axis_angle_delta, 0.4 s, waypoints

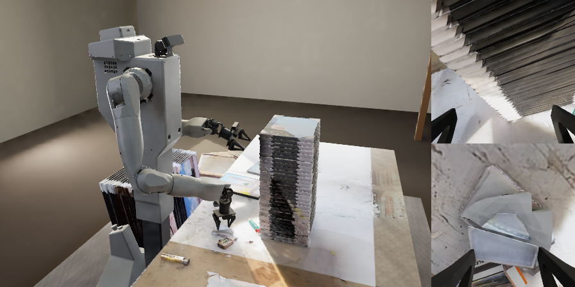R 416 -26 54, -6 0 -100, 73 68 -4, 60. L 443 258 419, 93 2 -38, -12 -93 -34, 89. Camera 984 -1643 1142, -33 88 -34, 94 35 0

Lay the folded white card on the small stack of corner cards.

right position: 0.1 0.7 -1.1; rotation: -0.09 -0.09 0.99 1.1; gripper: 5.7
left gripper: 8.9
